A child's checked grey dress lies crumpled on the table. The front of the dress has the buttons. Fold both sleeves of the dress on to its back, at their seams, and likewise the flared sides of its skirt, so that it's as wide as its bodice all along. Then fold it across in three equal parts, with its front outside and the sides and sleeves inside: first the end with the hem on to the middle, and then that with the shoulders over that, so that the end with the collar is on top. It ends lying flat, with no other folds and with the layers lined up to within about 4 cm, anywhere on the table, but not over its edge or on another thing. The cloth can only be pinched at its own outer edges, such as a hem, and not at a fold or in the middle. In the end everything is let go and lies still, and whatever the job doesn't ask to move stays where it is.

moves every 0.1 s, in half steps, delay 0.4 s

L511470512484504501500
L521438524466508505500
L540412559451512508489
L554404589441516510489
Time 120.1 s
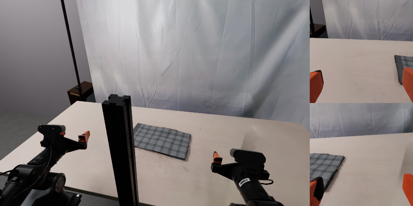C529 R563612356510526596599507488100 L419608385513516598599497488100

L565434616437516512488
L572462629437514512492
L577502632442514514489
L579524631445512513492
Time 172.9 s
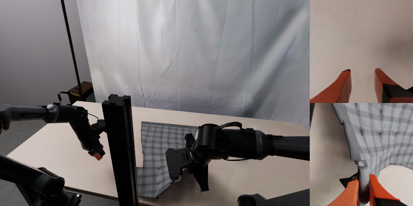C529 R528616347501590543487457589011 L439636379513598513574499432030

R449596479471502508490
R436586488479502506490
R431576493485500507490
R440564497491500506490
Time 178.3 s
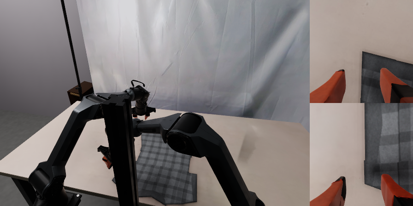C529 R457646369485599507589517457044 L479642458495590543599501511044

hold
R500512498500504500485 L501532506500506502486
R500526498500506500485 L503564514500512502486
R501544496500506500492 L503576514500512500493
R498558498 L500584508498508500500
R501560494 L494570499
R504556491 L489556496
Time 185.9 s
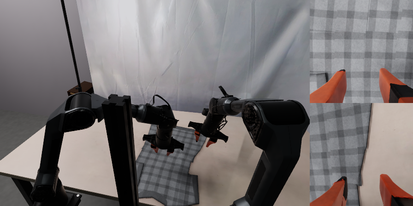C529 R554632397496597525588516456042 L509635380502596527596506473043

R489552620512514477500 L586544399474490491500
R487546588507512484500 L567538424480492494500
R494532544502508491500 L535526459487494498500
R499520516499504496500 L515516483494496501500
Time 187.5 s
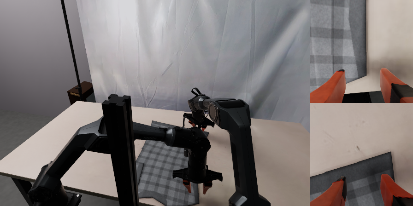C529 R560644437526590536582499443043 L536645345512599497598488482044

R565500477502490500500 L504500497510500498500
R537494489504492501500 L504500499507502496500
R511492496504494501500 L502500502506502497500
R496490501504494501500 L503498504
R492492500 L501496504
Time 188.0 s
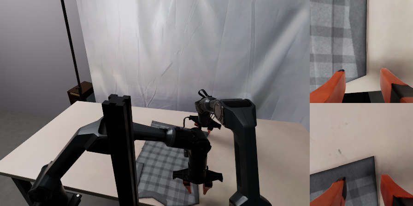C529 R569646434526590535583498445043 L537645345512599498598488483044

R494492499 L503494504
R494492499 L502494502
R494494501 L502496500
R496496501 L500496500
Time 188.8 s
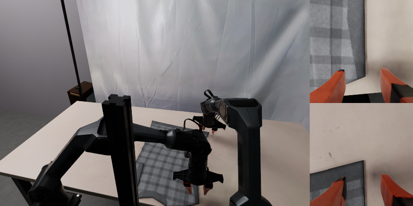C529 R572645433525589538585499448043 L537646345513599501598488482044

R498518502500500500486 L504518501500500500486
R499538506500498500486 L508536500500500500486
R499554506500500500493 L506554501500500500493
R500568502 L502568500
R501564494 L494564499
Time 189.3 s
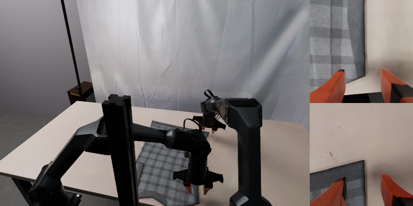C529 R572645433524589538585499448040 L537645345513599501598487482041

R500554490 L489554498
R500538492 L492536500
R501526496 L492532500
R503526493496500501470 L492532500499500506469
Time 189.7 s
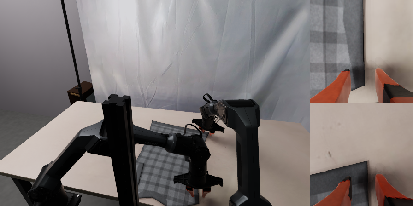C529 R572651434524589539586500449030 L538652345514599501597486482032

R502526491494500501470 L492532500499500506469
R506528489494502499485 L490534500500500508484
R504528487492502500489 L489532498500500508489
R504510491492502500489 L494512499499500506489
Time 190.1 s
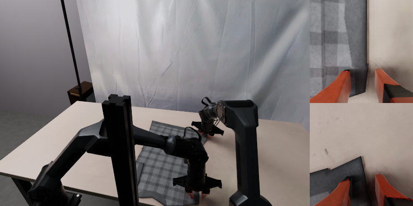C529 R571654434523588541586501449022 L538653345516599502597484482025

R505490495492502500489 L498492500499500506489
R506476497495500483490 L498478498495502505490
R506464499498498468490 L498466500492502502490
R503446504502496447490 L496448499486504491490
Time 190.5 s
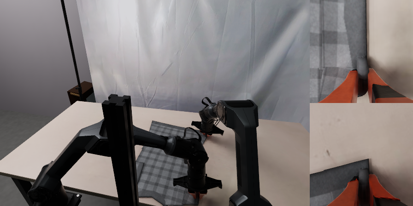C529 R571654434523588542586501449011 L538654345516599502597484482013

R496430509505492434490 L496428503482506479490
R492418514504490426490 L491412506478506460490
R491412516501490422490 L490406510475506444490
R475426519498488425490 L476424515477506435490
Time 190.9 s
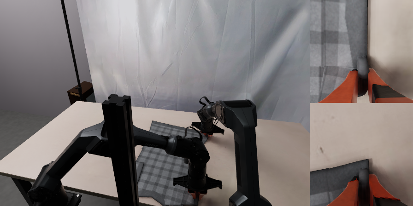C529 R572652432532587538586490450011 L537653345513599500597487481013

R457444521494488430490 L467442519481506434490
R443466523496480440490 L458466525484506438490
R436480525500474447490 L452478528488506439490
R438496524500470459490 L452492528492506449490
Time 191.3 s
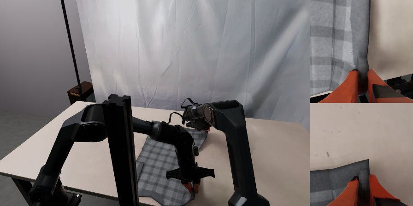C529 R570643434559569541580456459011 L533643345531594486592467481013

R440504526502472469490 L455500529497506456490
R450510524500478480490 L464508525502506469490
R457514521497484486490 L471512520506508480490
R471502518501492496518 L486502511506506491517
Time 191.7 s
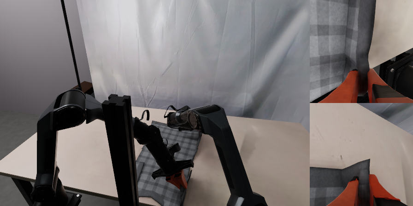C529 R559641437572550548566431472011 L523642347556578474578439484013

R480492514505496503518 L495496505504504497518
R476498513507498517523 L491492506504502511524
R466502515512498530512 L480494510507500523513
R456486517514498538506 L475476517510500529506
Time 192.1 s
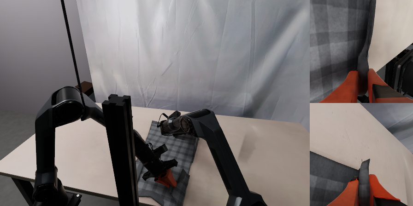C529 R551645439570544556562423483013 L515646351565571473569430482014

R454466517516500540500 L477454519514500528500
R464446513513502526500 L486442513509500517500
R474432511511502516500 L493440507505500505500
R484442511509502506500 L500456500
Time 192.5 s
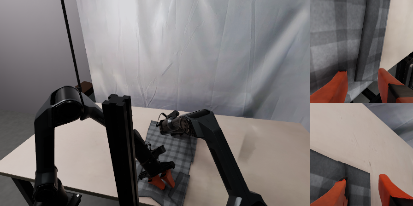C529 R548647440566549558568429483038 L511648352557578474576438479039

R491456508507500503500 L506468499
R495466507506502501500 L508476500
R495470505506502501500 L510476500
R495470505506502501500 L510476500
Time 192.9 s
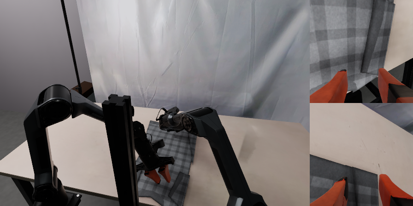C529 R544644442559555559577439480039 L507643354548585478582448477039

R497470507506502501500 L508480500
R497474505506502501500 L506488501
R499482504 L502494502
R500492502
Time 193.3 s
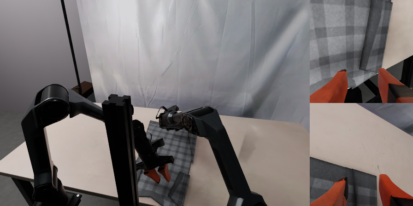C529 R543642442559556559577440480039 L507641354548585478582448476039

hold
hold
hold
R520484488490494510500 L494488534505496505500
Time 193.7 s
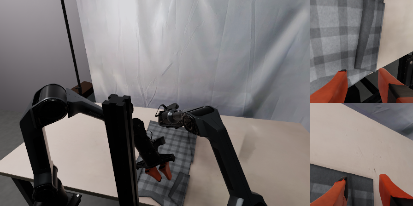C529 R543639443559554560577441478039 L508639354549584478581446476039

R542468473480486520500 L488476565512492508500
R571468456464476534500 L480466608519486513500
R593476445454472544500 L474464636524484518500
R600492440446468549493 L468472649526484519500
R597502436447464551494 L465484656529482521500
R593518435447462551494 L465500656527482523500
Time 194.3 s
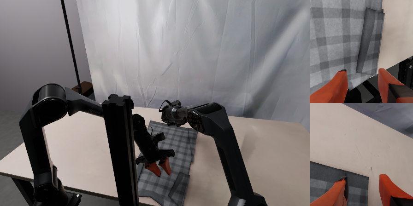C529 R546634440552562559582445485039 L507636360548586482583449475039

R589528436447460553500 L465508656527482523500
R571532447458468545500 L465512656527482523505
R551538459468474537500 L465512656527482523505
R526534479482486522500 L465516656527482523500
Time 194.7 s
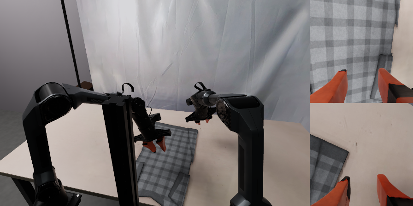C529 R564631430525588541595469510033 L503630385540591500589461476039

R509526492490492510500 L466518658527482523500
R500516502497498505500 L465524656527482523500
R501512504 L465528656527482521500
R499512504 L467538653527482521500
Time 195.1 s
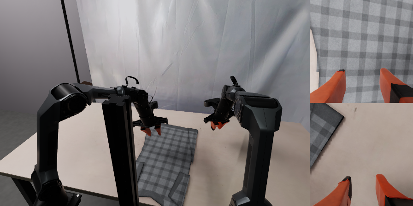C529 R576633421497598522596496529031 L499630411529594519595475480043

R498514502 L467548651527482521500
R500510502 L473548620520486517500
R501506504 L477544590515488513500
R503504504 L485528550508494509500
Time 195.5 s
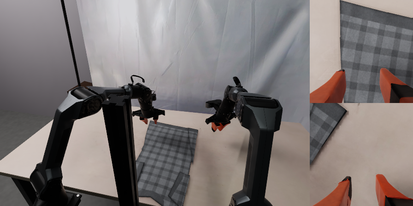C529 R576634420494598519595500531031 L494633437515592536599489486044

R503502504 L494516522505498503500
L497508507
L499506504
L499508504
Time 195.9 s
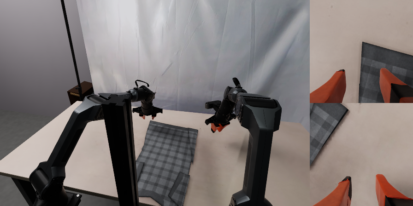C529 R576636420493598518595501531031 L490640457504588547600499493044

L499508504
L501506504
L500508502
L500508500
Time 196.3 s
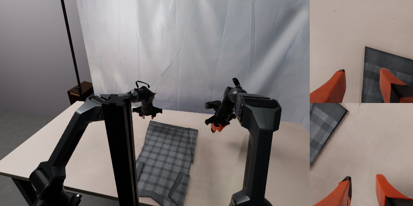C529 R576636420493598519595501531031 L489640458503588548600501494044

L498506498
L498506498
hold
hold
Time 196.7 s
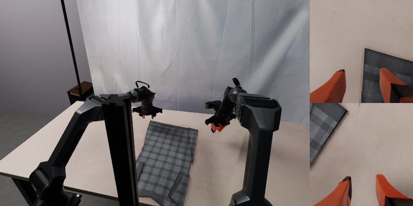C529 R576636421493598519595501531031 L490640458503587548600500494044

hold
L509534517500510502487
L517568535500520502487
L514578532500520502493
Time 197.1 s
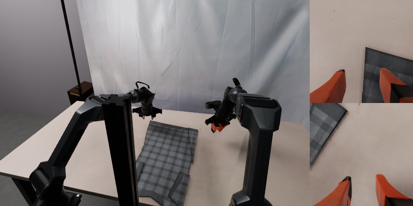C529 R576636420493598519595501531031 L489641458503588548600500494044

L509568517500512500500
L507546503500506498500
L503534493
L498534490
